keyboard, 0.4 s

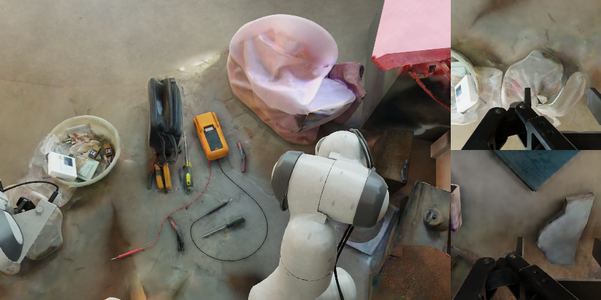R 387 1293 500, 29 93 21, -59 0 81, 75. L -504 973 199, -9 99 4, -42 0 -91, 63. Camera 1315, 0 92 40, 100 0 0

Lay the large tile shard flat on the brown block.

L> x1
